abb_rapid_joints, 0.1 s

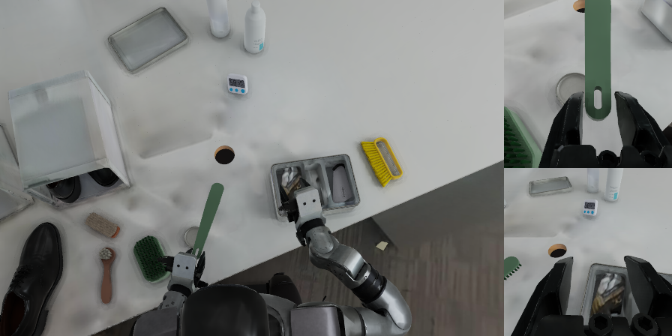R joints -7 -55 4 -48 76 37 -37, 289 -129 217, 90 27 -36, 28 -96 -1, 44. L joints 38 33 -22 -58 -16 35 17, 161 101 105, 79 -24 -56, -30 -95 -1, 26. Camera 34 -37 1066, 33 0 -94, -4 -100 -1
T_ROB_R: MoveAbsJ [-7.1,-54.6,4.3,-47.9,75.9,37.4,-37.1], vmax, fine, tool0;
T_ROB_R: g_MoveTo 43.7;
T_ROB_L: MoveAbsJ [37.8,32.7,-22.4,-57.6,-15.8,35.1,17.1], vmax, fine, tool0;
T_ROB_L: g_MoveTo 25.5;

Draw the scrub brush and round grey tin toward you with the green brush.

T_ROB_R: g_MoveTo 43.6;
T_ROB_L: MoveAbsJ [39.8,33.1,-22.3,-57.3,-16.0,34.2,16.7], vmax, fine, tool0;
T_ROB_L: g_MoveTo 0.0;
